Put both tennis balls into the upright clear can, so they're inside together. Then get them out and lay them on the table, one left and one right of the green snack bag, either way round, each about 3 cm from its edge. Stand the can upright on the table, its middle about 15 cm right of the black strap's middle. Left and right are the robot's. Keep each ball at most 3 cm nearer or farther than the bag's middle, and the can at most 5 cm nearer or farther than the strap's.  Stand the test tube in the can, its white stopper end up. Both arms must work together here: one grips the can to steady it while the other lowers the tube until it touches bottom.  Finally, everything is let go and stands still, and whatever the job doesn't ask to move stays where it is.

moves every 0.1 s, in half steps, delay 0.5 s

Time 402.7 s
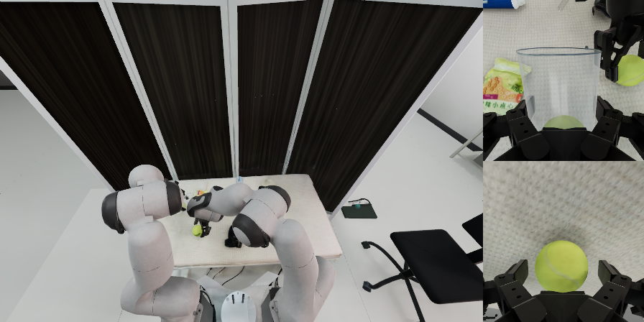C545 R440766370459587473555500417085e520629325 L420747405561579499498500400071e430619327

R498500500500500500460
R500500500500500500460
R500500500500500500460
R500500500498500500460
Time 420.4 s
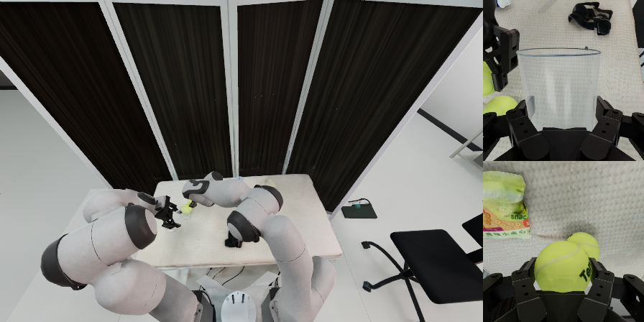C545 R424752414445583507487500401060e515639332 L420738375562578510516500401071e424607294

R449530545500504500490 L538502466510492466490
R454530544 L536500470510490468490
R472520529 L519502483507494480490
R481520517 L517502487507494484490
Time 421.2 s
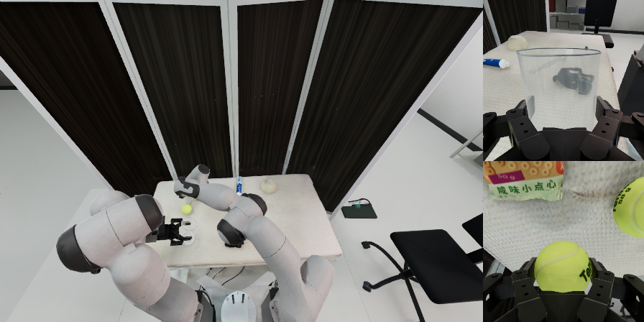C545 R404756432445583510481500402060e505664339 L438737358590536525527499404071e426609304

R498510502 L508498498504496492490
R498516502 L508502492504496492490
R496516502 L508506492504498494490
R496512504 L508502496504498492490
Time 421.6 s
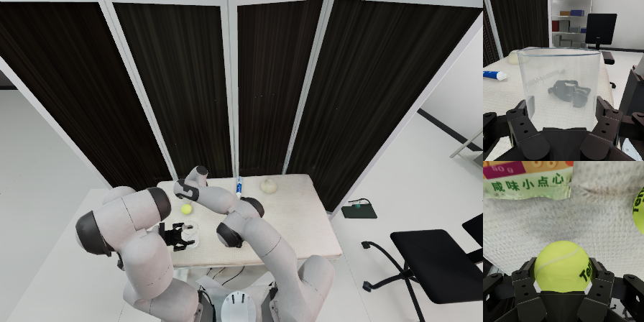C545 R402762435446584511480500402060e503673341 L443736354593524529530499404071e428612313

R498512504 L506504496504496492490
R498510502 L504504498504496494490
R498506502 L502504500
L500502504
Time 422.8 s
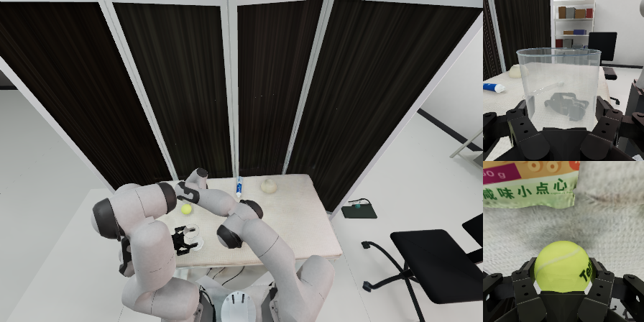C545 R401767435446584511480500402060e503679341 L447736351594511532532500405071e428617323

R500500500500500500520
R500500498500500500520
R500498500500500500513
R504484498
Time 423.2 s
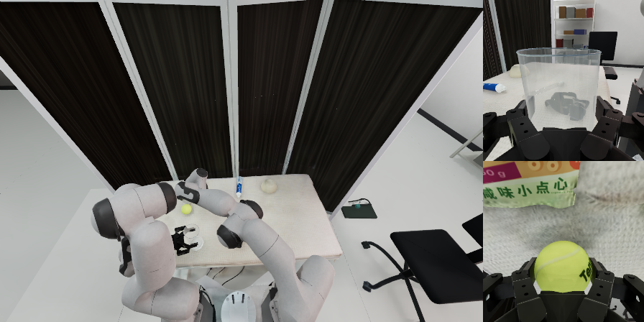C545 R401767435446584511480500402060e503679342 L447736351594512532533500405071e427617323

R508472498
R519452489498502496500
R525442481498504494500
R530446466497508484500
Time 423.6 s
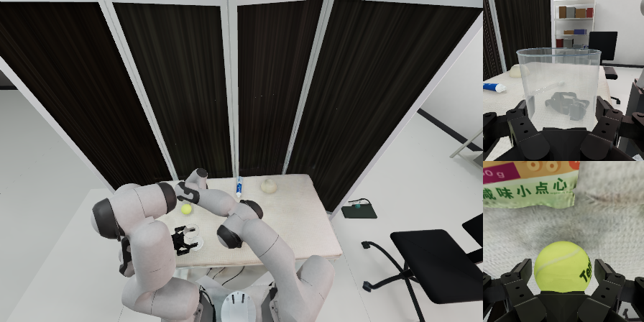C545 R401767435446584511480500402078e503678341 L447736351594512533533500406071e427617323

R529454453495510476500
R527472441492514468505
R527478439490516465505
R529480442490516463500
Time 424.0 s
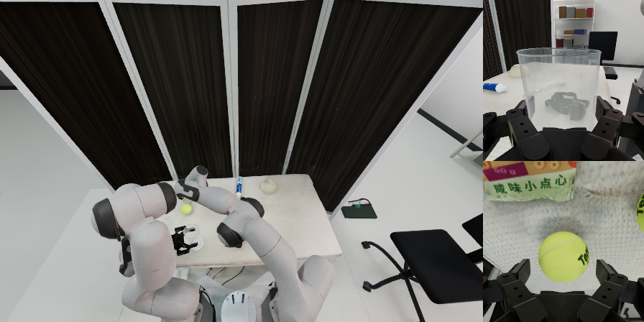C545 R403760435447584511479500402080e503671340 L447736351594512533533500406071e427617323

R525480447490514467500
R518486467495510480500
R515490477495508484500
R517492477493508484500
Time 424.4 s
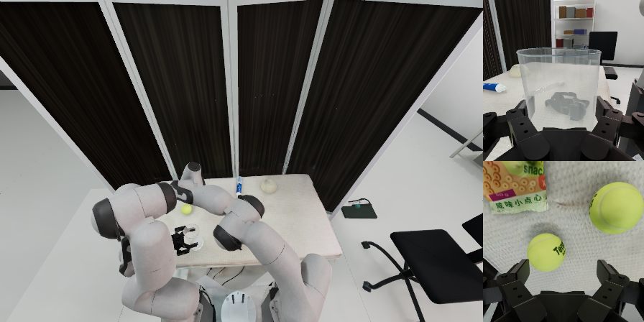C545 R408752425464593510471499404083e502657332 L447736351594512533533500406071e427617323

R512486473493508484500
R505486478497506488500
R509496484497504490500
R509496488496504492500
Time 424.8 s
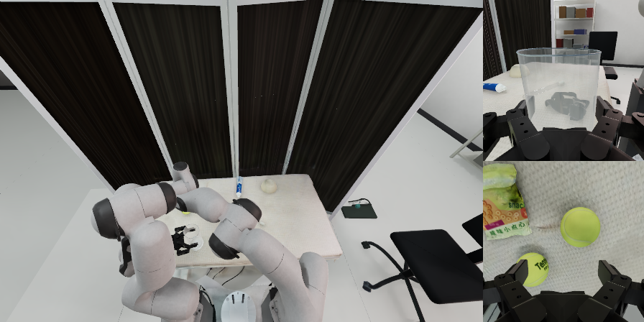C545 R412748415483598507463500407085e499653325 L447736351594512533533500406071e427617323

R507494490496504494500
R505492488496504494500
R505494486496504492500
R505494488498502492500
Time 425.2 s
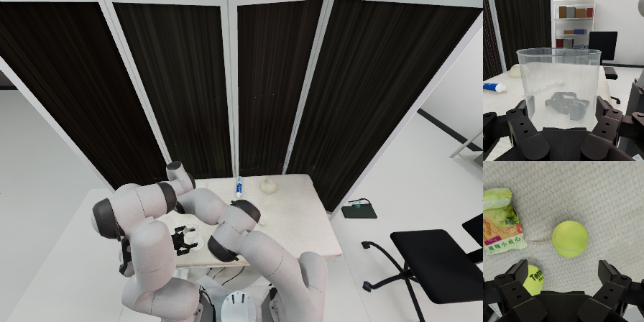C545 R414746410494600503459501409085e498653323 L447736351594512533533500406071e427617323

R502496494
hold
hold
hold
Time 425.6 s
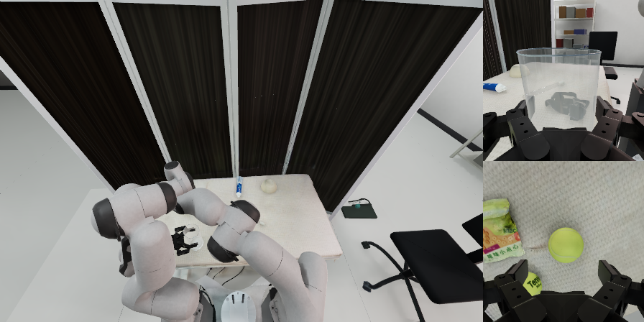C545 R415746407499600501456500410085e497653323 L447736351594512533533500406071e427617323

hold
hold
hold
hold
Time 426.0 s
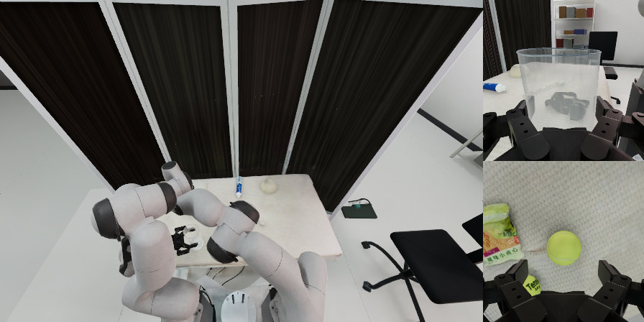C545 R416745406501600501456501410085e497654323 L447736351594512533533500406071e427617323

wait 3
R498520500
R498538500
R496562502
R494570504
R494568504
R494562504
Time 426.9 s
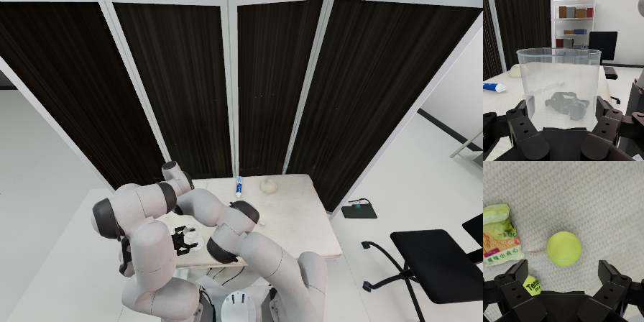C545 R416745406502600500456501410085e497654323 L447736351594512533533500406071e427617323

R494548504
R496540504
R496518504
R496506502
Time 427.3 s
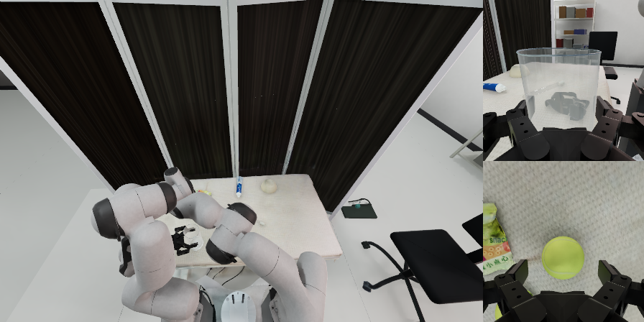C545 R416758406502600500456501410085e495659324 L447736351594512533533500406071e427617323

R496498502500500502460
R498500500498500502460
R500502500498500502460
R500500500500500500460
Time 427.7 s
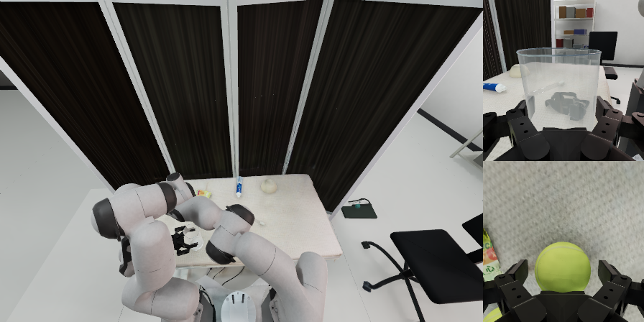C545 R416767406502600500456501410085e494665325 L447736351594512533533500406071e427617323

R498498500500500500460
R498500500500500500460
R500486502500500500460
R502474502500500500460
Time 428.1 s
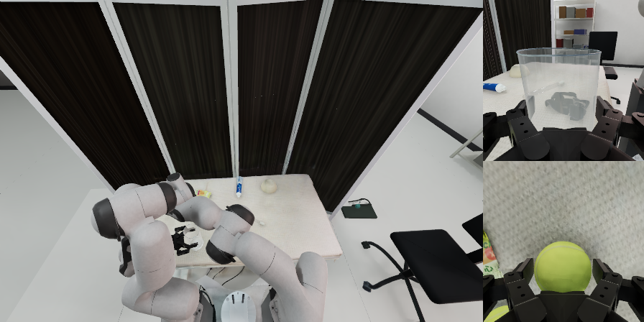C545 R415768406501600500456501410067e494665325 L447736351594512533533500406071e427617323

R512450507
R522438509
R539446522
R551462527
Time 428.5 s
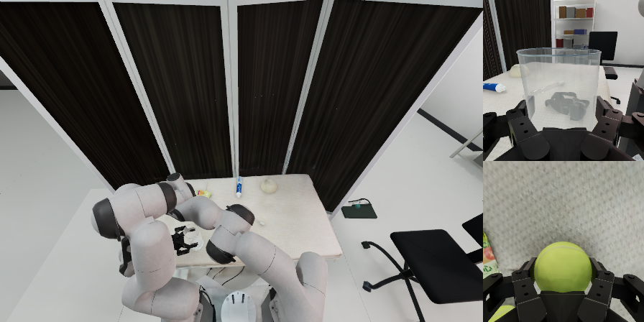C545 R415767406501600500456500410060e494664326 L447736351594512533533500406071e427617323

R558480533
R558482533
R556482533
R558486535
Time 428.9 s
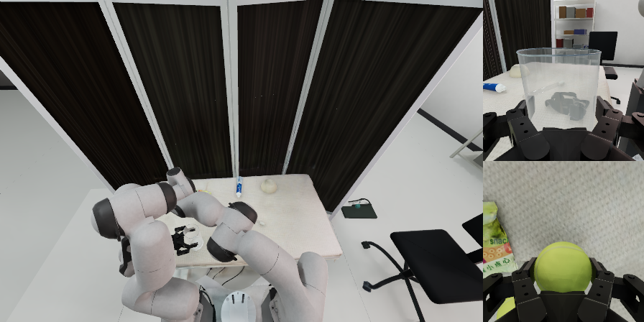C545 R418757408501600500456500410060e496659325 L447736351594512533533500406071e427617323

R560494535
R560498535
R558502535
R558502535
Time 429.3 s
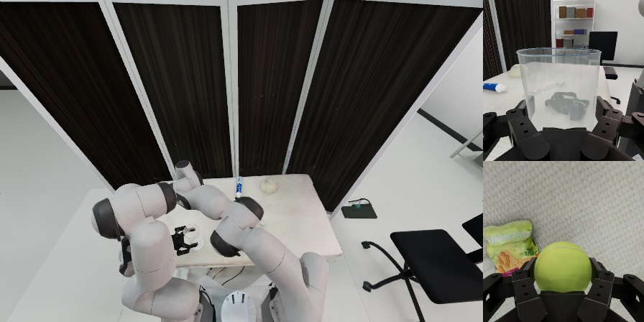C545 R428752415501600500456500410060e500652327 L447736351594512533533500406071e427617323

R558508535
R558512535
R556518533
R554522533
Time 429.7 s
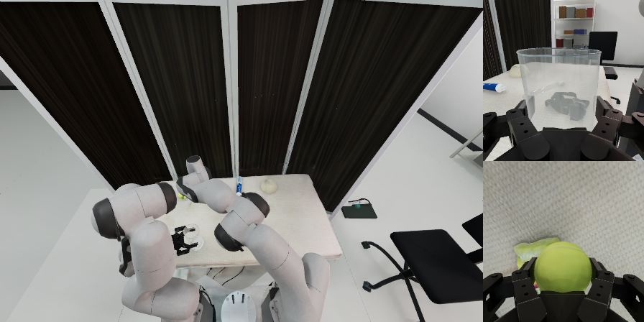C545 R442751423501600500456500410060e505648330 L447736351594512533533500406071e427617323

R550526533
R541526528
R525520519
R511522511
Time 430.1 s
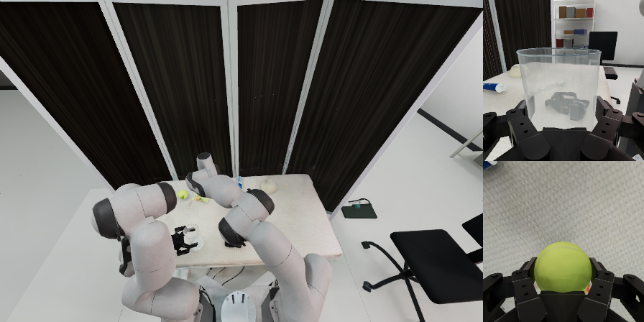C545 R453752430501600500456500410060e508647333 L447736351594512533533500406071e427617323

R506526506
R508528506
R508522508
R504512506
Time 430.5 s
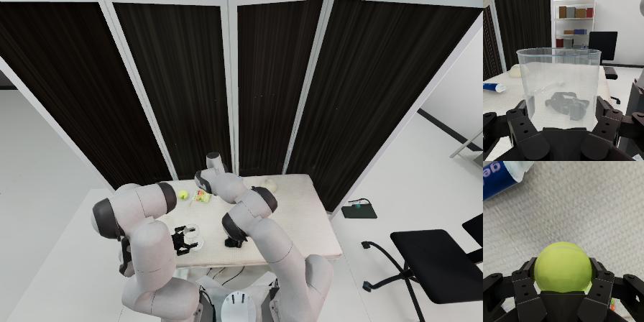C545 R465757437501600500456500410060e511649337 L447736351594512533533500406071e427617323

R500510504
R498514502
R498516502
R498516502
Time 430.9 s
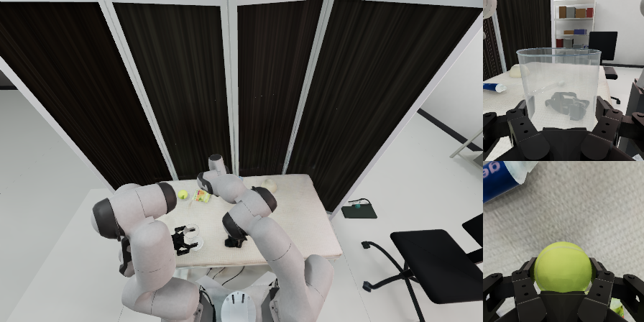C545 R468763439502600500456500410060e511651339 L447736351594512533533500406071e427617323

R498514502
R498508502
R498502504
hold
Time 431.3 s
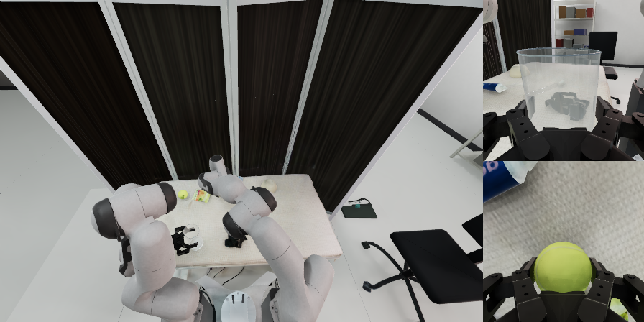C545 R468765439501600500456500410060e511653340 L447736351594512533533500406071e427617323

hold
hold
hold
hold
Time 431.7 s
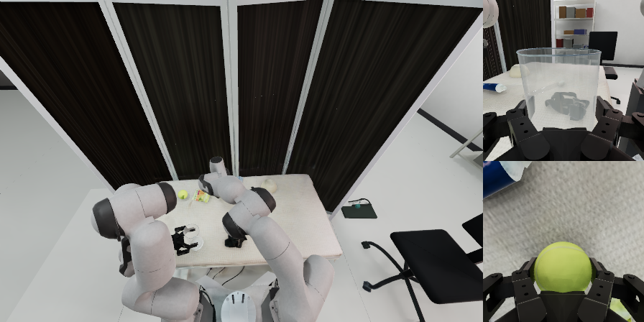C545 R468767439501600500456500410060e511654340 L447736351594512533533500406071e427617323

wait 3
R500500500500500500520
R500500500500500500520
R500498500500500500520
R500498498500500500513
R502486498
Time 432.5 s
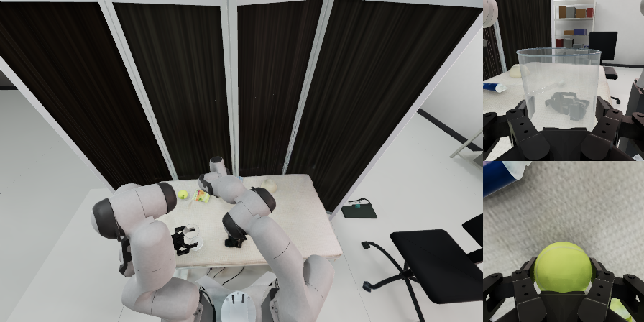C545 R468767439501600500456500410060e511654340 L447736351594512533533500406071e427617323

R502474498
R508450492
R517436489502500500500
R533444474504500504500
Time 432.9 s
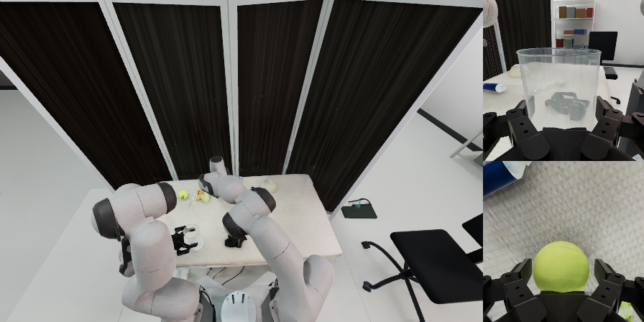C545 R468767439501600500456500410078e511654340 L447736351594512533533500406071e427617323

R546462464506500506500
R558488457506500508460
R557496455505500510460
R557498455505500510460
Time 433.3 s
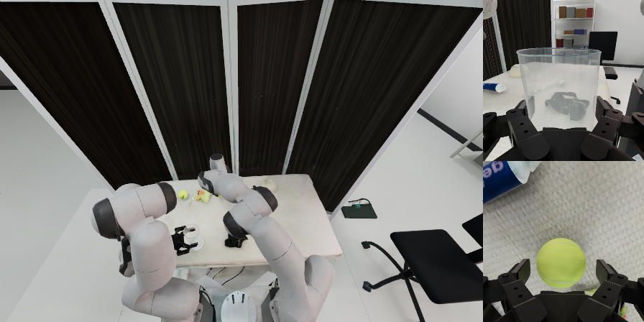C545 R468760439500600500456500410080e513649339 L447736351594512533533500406071e427617323

R557496455505498510469
R554496457505498510479
R554498457505500512488
R555498455507500512500
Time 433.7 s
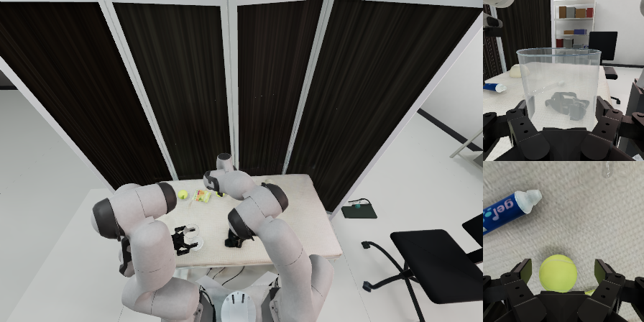C545 R478753432495600503456500410072e519636332 L447736351594512533533500406071e427617323

R557498455507498510500
R557496455505498510500
R554496457505500510500
R554496457505500510500
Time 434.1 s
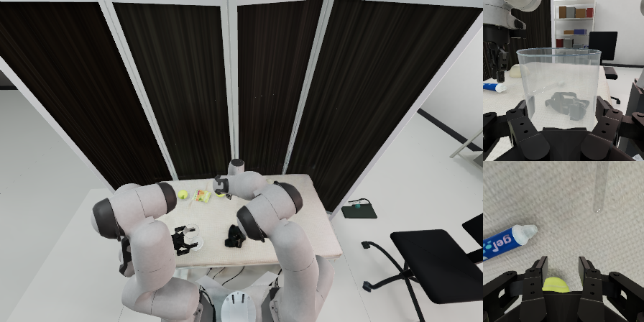C545 R490752424488599506456500410037e527626327 L447736351594512533533500406071e427617323

R555498455505498510500
R553498455505498510500
R556496459505500510500
R554496457505500510500
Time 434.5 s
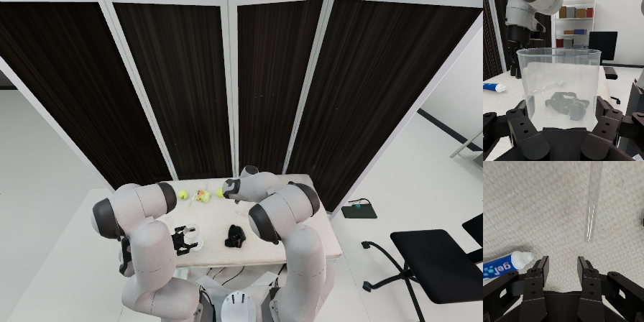C545 R501752415480597510457500410036e536619322 L447736351594512533533500406071e427617323

R554496457505500510500
R555496455507498510500
R555496455505498510500
R554496457505500510500
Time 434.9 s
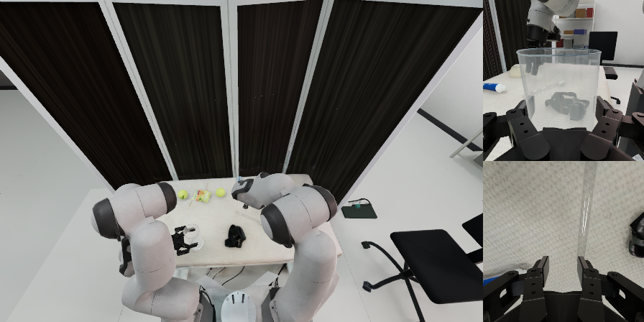C545 R513752407473595513457500410036e544614318 L447736351594512533533500406071e427617323

R550496461505500510500
R531498474504500506500
R523498477502498504500
R523500479502498504500
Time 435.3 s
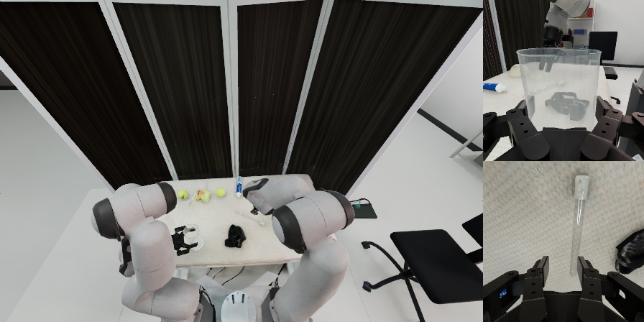C545 R525751398466592517457500410036e551610312 L447736351594512533533500406071e427617323

R529500476
R525496481502500504500
R513496487
R511500487502500502500
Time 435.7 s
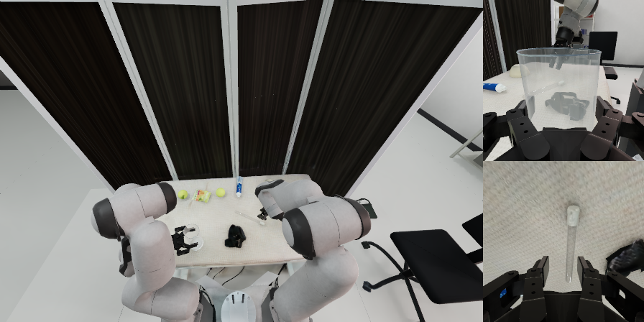C545 R534750392460590519457501410036e556608307 L447736351594512533533500406071e427617323

R515502487
R513500487502500504500
R511498489
R513498489
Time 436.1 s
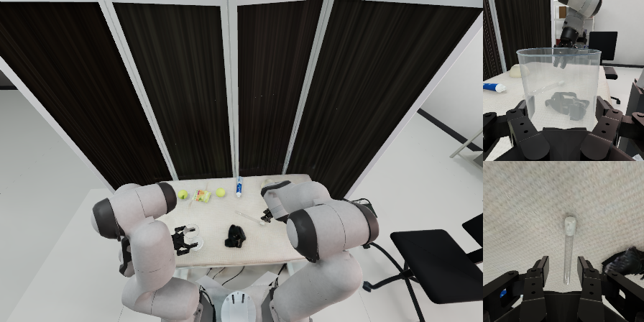C545 R538750389458588520458500409036e559607305 L447736351594512533533500406071e427617323

R508500492
R502500494
R500500496
hold
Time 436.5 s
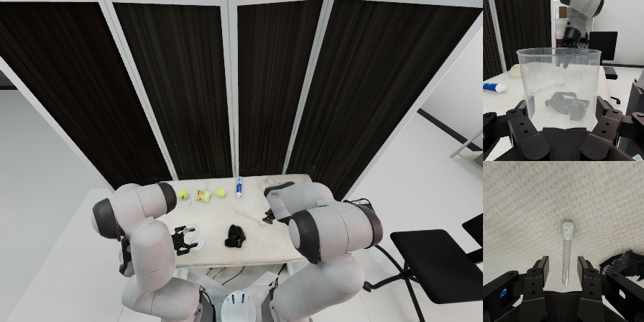C545 R541750386456587521458501409036e560607303 L447736351594512533533500406071e427617323

hold
hold
hold
hold
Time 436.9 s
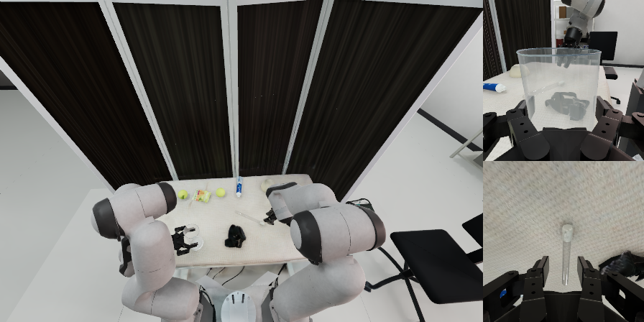C545 R542750386456587521458501409036e561607302 L447736351594512533533500406071e427617323

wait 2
R494514502 L506496502
R486526503 L512490503500502500490
R476550507 L520484503500504500490
R471562512500502500500 L524482503
R471562514 L530480504498504500490
R473554515 L536478504498506500490
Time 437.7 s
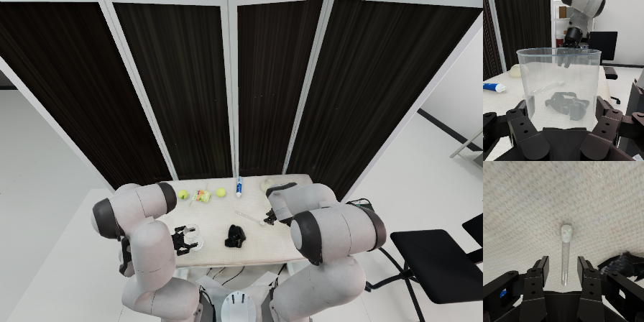C545 R542750385456587521458500409036e560607303 L447736351594512532533500405071e427617323

R479536513 L538480506500508502490
R485528509 L538482504500506502490
R490520507 L540484504500504500490
R490516505 L542484506500504500490
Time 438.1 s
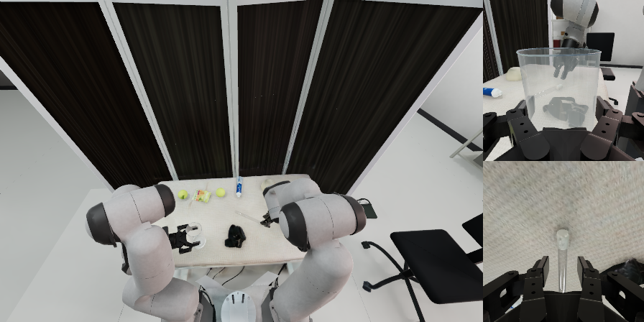C545 R537760386456587520457500410036e555610313 L451733352595511530530500405071e428614317

R494510504 L542488508500506502490
R496504504 L542488508500506502490
R498502504502500500464 L542490506498506500490
R500504502502500500464 L544492506498506500490
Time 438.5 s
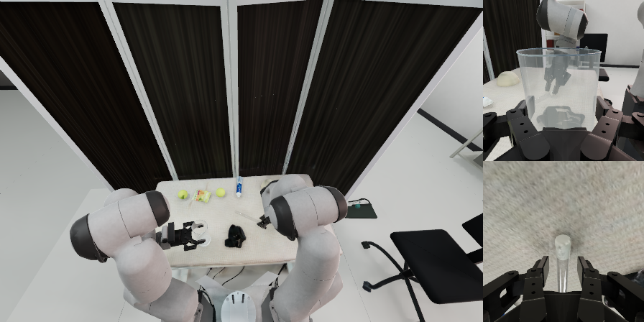C545 R534767388456587521457500410036e550614321 L459729353596511525525500403071e428610308

R500504502500502500468 L544492508500506500490
R500504500500500500477 L544492508500504500490
R500502500500500500482 L542494508500504502490
R500502500500500500482 L544496506500506502490
